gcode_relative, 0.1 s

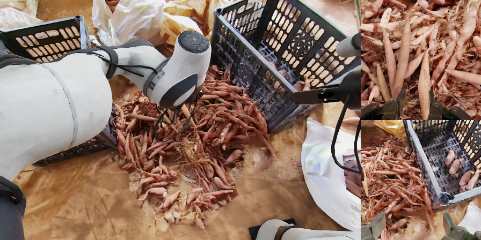R 349 -360 389, 48 2 -87, 0 -100 -2, 88. L 505 -73 150, 11 5 -99, 24 -97 -2, 38. Camera 153 -17 801, 42 -5 -91, -18 -98 -3

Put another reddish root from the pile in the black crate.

T2 G91 G1 X0.0 Y0.0 Z-0.3 A0.0 B0.0 C0.0 S37.5
